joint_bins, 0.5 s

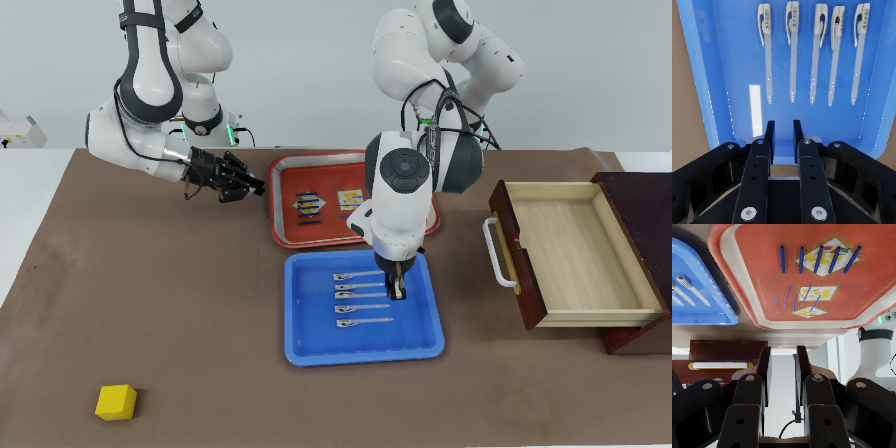R joints -2 -9 4 -141 63 110 52, 422 -185 158, -8 83 -56, -100 -10 1, 20. L joints 110 -56 -112 -69 -46 96 81, 658 98 116, 1 8 -100, -100 -4 -2, 19. Camera 1049 -38 875, -59 3 -81, 2 100 2

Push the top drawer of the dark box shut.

128 128 128 128 128 128 128 58 98 139 150 86 145 136 143 57
